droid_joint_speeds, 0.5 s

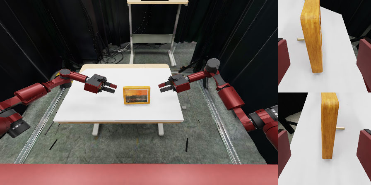R joints 158 -72 -130 -47 -65 -88 127, 612 -137 114, -12 94 -32, 93 0 -36, 57. L joints -134 -70 144 -53 58 -70 -104, 600 154 117, -13 -94 -31, -93 1 36, 57. Torso joints 473. Base. Head 0 48. Camera 95 0 648, 67 0 -75, 0 -100 0

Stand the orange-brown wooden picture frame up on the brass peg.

[0.01, 0.02, 0.16, -0.04, -0.08, -0.11, 0.07, 0.38, -0.04, 0.06, -0.01, -0.05, -0.02, -0.04, -0.05, 0.38, 0.000, 0.000, 0.000, 0.000, 0.00, 0.00]
